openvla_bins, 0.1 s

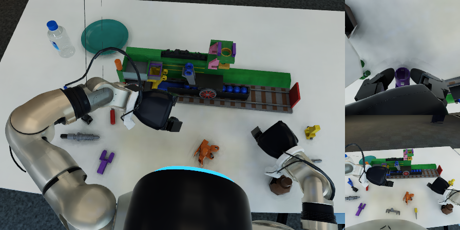R 286 75 720, 29 6 95, -78 -56 27, 28, tips -15 62 132, -16 99 130, -51 38 63. L -14 2 644, 30 5 95, 79 55 -28, 21, tips 4 65 125, 5 93 131, 43 37 57. Camera 699, 0 -44 -90

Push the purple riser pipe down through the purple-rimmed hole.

122 126 125 119 122 133 0 128 128 128 128 128 128 128 128 128 128 128 128 128 128 128 74 128 128 128 128 128 128 128 128 128
